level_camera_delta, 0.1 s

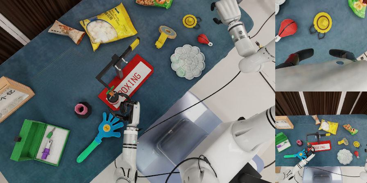R 352 925 534, -24 92 31, -32 -38 87, 32, tips 1 99 120, -13 128 147, -18 69 92, -34 75 80, -51 77 69. L -93 963 140, -85 17 50, 53 18 83, 69, tips 1 85 132, 16 145 147, 20 69 88, 37 74 78, 53 77 69. Camera 1052, 1 98 19, 100 -1 0

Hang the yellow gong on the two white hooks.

R486514509489513509506t500500500i500499500 L507498496500500500508t500500500i500500500
